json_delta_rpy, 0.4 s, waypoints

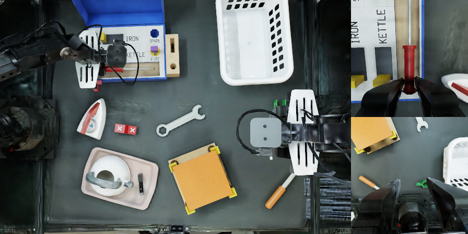R -5 -206 279, 1 24 -97, 100 1 1, 44. L 176 219 72, -2 -18 -98, -100 -1 3, 15. Camera 0 -2 857, 4 1 -100, 0 -100 -1

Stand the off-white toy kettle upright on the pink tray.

{"right": {"rotation": {"roll": 0.0, "pitch": 0.0, "yaw": -0.1}}, "left": {"position": {"x": 1.4, "y": 2.4, "z": -22.0}, "rotation": {"roll": -1.0, "pitch": 0.6, "yaw": 0.6}, "grip": 0.00}}
